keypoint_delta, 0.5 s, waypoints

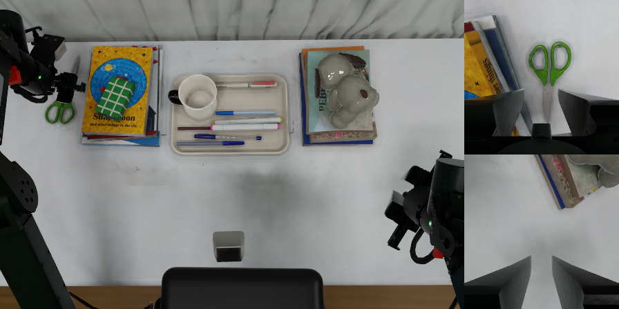R 289 705 127, 3 89 45, 44 -42 80, 22. L -378 792 347, 4 99 12, -98 1 20, 45. Camera 843, -1 97 26, 100 1 0

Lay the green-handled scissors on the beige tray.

R500500500498502496502498503 L492509507499500503509498508
